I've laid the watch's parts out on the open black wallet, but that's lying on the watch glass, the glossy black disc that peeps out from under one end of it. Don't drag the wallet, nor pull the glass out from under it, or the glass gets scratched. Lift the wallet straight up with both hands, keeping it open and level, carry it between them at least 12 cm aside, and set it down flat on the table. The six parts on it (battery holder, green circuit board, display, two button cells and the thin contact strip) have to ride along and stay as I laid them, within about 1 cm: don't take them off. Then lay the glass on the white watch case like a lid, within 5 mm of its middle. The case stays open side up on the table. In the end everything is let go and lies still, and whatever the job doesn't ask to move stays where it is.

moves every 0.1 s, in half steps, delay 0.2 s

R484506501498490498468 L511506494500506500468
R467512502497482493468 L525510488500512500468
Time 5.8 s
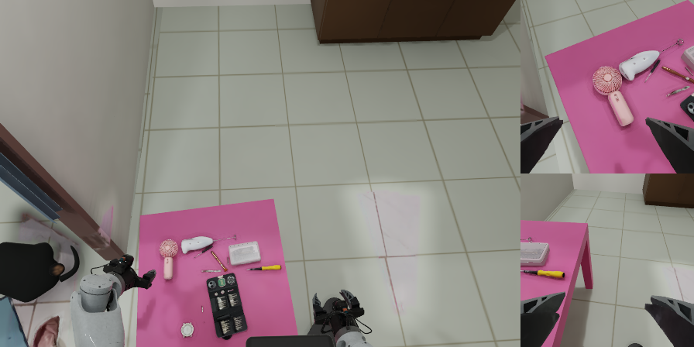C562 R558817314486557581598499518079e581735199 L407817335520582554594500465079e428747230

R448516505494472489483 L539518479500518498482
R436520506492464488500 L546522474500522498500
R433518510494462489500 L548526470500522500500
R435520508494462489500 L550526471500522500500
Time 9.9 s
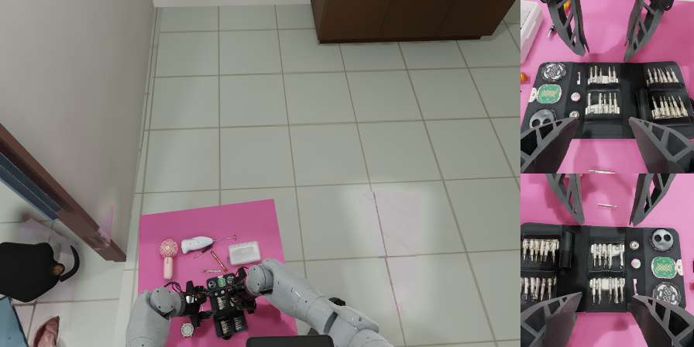C562 R482852317460591493475496597048e556749276 L465852312559579515525500403047e434751240

R490510500 L511510504
R492508500 L506510501
R496512499 L502512500
R496512499 L504512501
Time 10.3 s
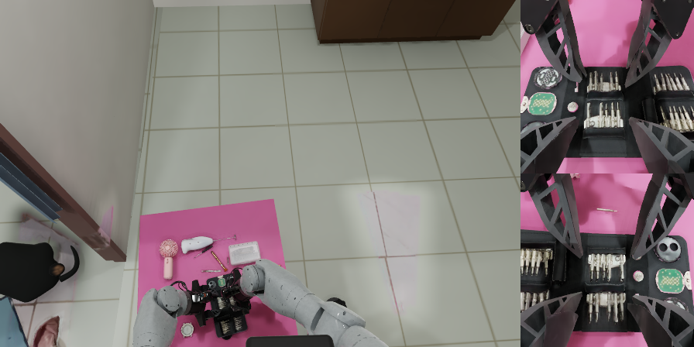C562 R479855316460591492474497597048e548746278 L468856313559579515525500403047e436752244

R496510499 L504512503
R496510499 L504510503
R496510499 L502510500
R496508501 L502510500
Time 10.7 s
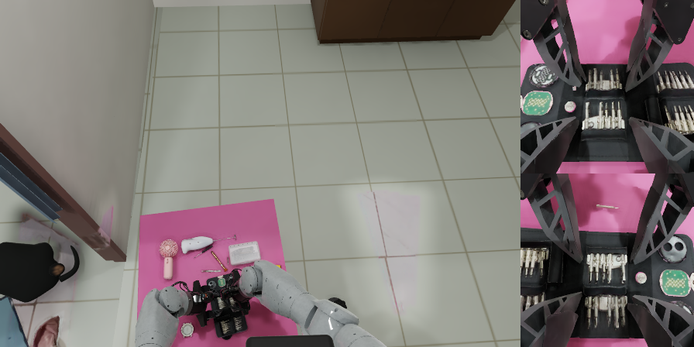C562 R479858316461592492474497597048e544745279 L469858314559579515525500403047e437752246

R498504502 L502506500
hold
hold
hold
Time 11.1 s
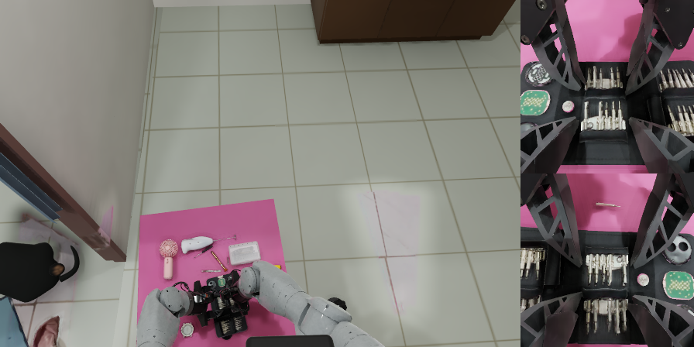C562 R478859316461592492474497597048e539743280 L469859314559579515525500403047e438752247

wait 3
R498500502498500500460 L500500500500500500460
R500500502498500500460e491494504 L500500500500500500460
R500498502500500500467e504502501 L500500500500500500466
R500498500500500500467e506504499 L500500500500500500466
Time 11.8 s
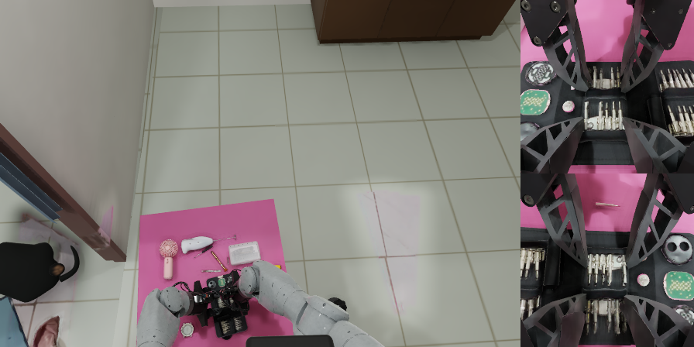C562 R478859316461592491474498597034e538742280 L469859314559579515525500403035e438752247

R498500500500500502467 L500500498500500500466
hold
hold
hold
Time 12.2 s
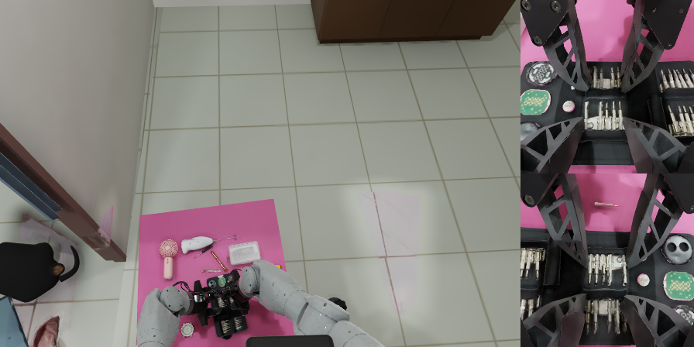C562 R478859316460591491474498597034e539742280 L469859314559579515525500403035e438752247

hold
R500492500 L500492500
R500486500 L500486500
R498470500 L500472498
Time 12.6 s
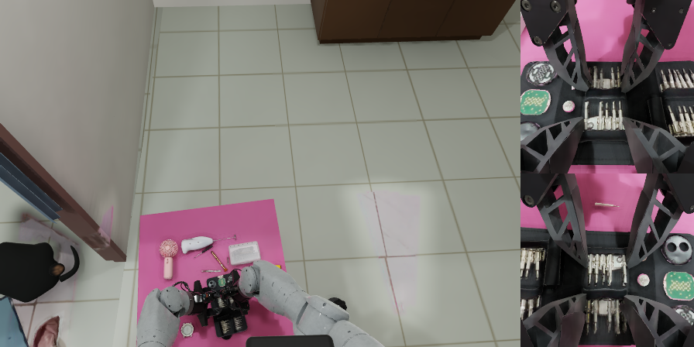C562 R478859316460591491475498597034e539743280 L469859314559579515525500403035e438752247

R498460498 L500460498
R517460497 L519460497
R538466495 L540466495
R556482492 L559482491
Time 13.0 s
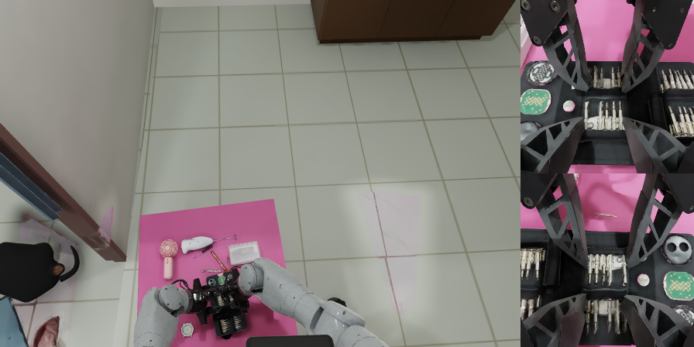C562 R479852317461592492475498597034e550747278 L470853314559579515525500403035e437752242

R567494492 L569494491
R569500491 L571500489
R569500493 L571500491
R572500493 L573500491
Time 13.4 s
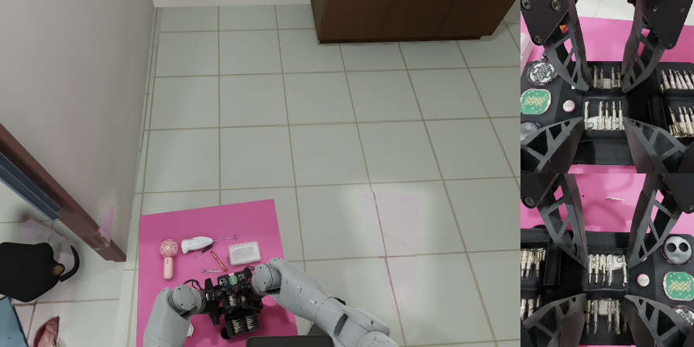C562 R490849316460591492475498597034e565750274 L481849313559579516525500403034e440753238

R571500493 L571500491
R558514493 L561514491
R546524494 L546524492
R537524497 L536524493
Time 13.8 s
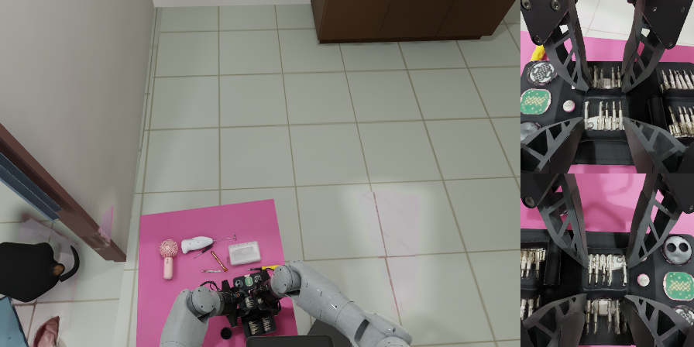C562 R504849315460591492475498597034e575750271 L495850312559579516526500403034e445754236

R529520497 L529520495
R525516499 L525516497
R515510497 L515510495
R506512499 L507512497
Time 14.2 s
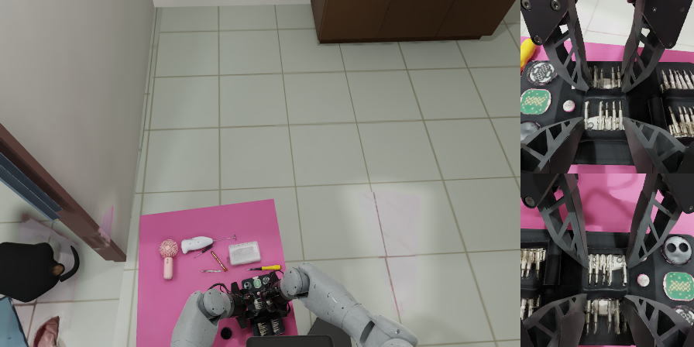C562 R511853314460591492474498597034e578749270 L502854312559579516526500403034e449755238

R502514500 L502514498
R502514500 L500514498
R502512500 L500512498
R502512500 L502512498
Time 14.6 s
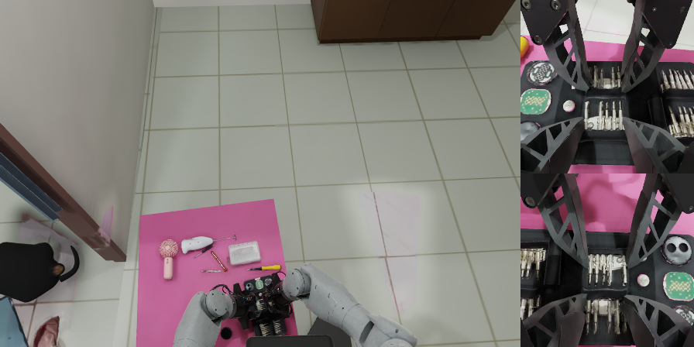C562 R512856313460591491475498597034e577749270 L503856311559579516525500403034e451755240

R502512502 L502512498
R500510502 L500510498
R500508502 L500508498
R502504500 L502504500
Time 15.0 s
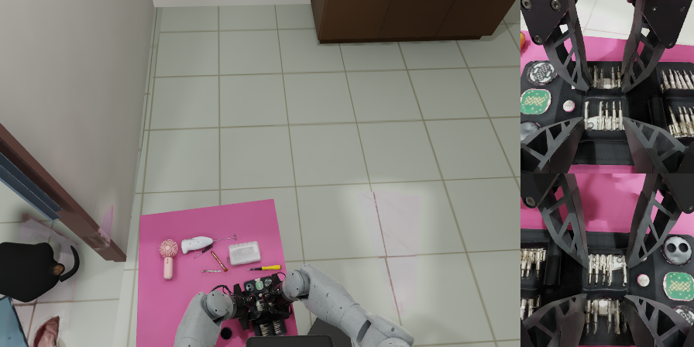C562 R512858313460591491475498597034e576750271 L503858311559579516525500403034e451756241

hold
hold
hold
R502502500500498500514 L502502498500500500514
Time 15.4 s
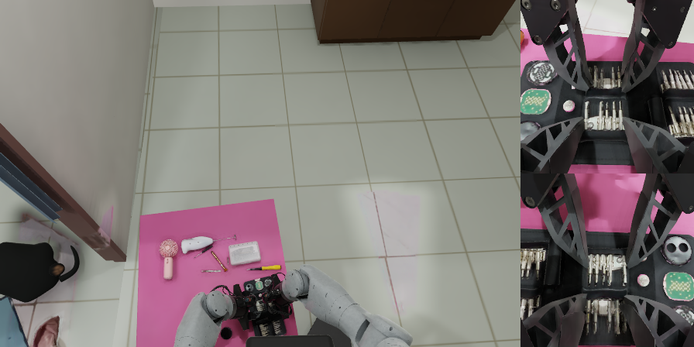C562 R512859313460591491475498597034e575750271 L503859311559579515525500403034e452756242

R502502500500498500513 L502502498500500500512
R500500500500500498510 L500500498500500500509
hold
hold
hold
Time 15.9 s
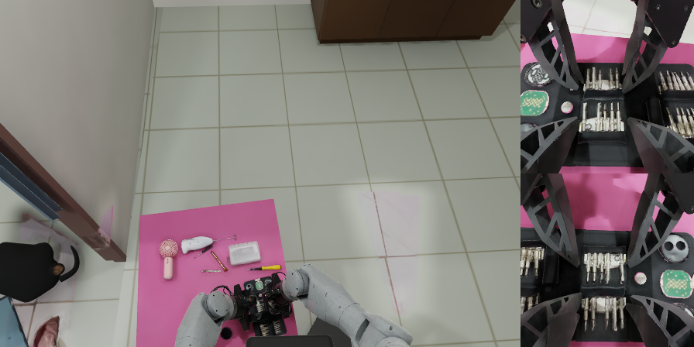C562 R512859314461592492475498597045e575750271 L503859311560579515525500403045e452756242

R500488498 L498486502
R502474498 L498472502
R519462506 L479456484499500504507
R537456511 L458448466499500508507
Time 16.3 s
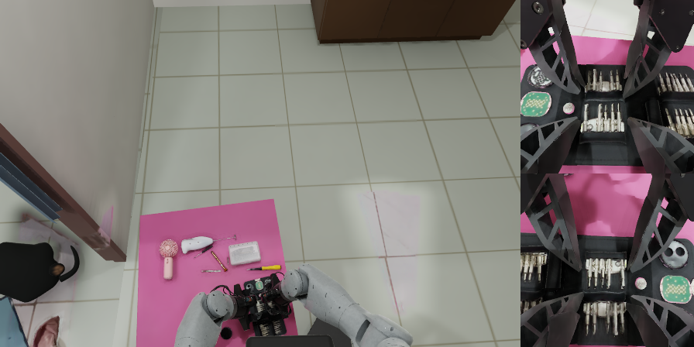C562 R511857314460591491474498597045e577749271 L503857311559579515525500403045e451755240

R544460514 L445468455498500510500
R541468512 L446490453499500508500
R533474508 L451500456497500507500
R535476511 L451500458497500507500
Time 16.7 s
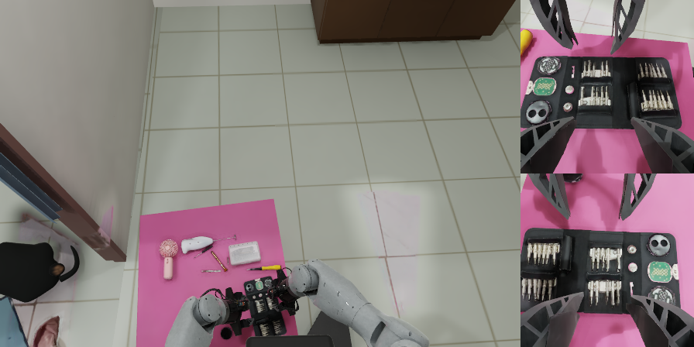C562 R517849315460591491474498596046e585748269 L495850305555582515525500403051e445753230

R535476511 L452498461499500508500
R535480511 L454502461497500507500
R523488506 L472500476
R519490506 L477504483499500504500
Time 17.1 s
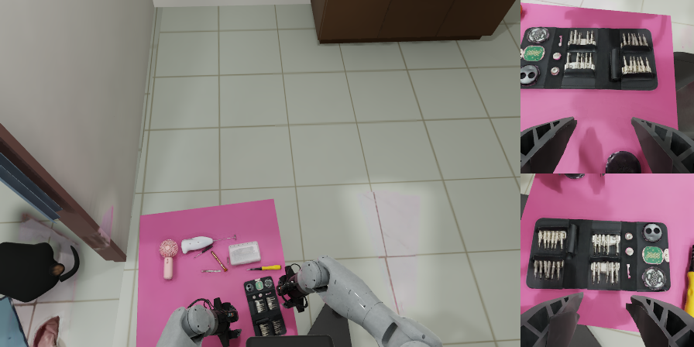C562 R524844317460591491474498597046e590745268 L485850296550586513525500403051e439750223

R520490504 L479508482
R521490506 L479510482
R517492505 L480508486499500504500
R513494505 L484506489
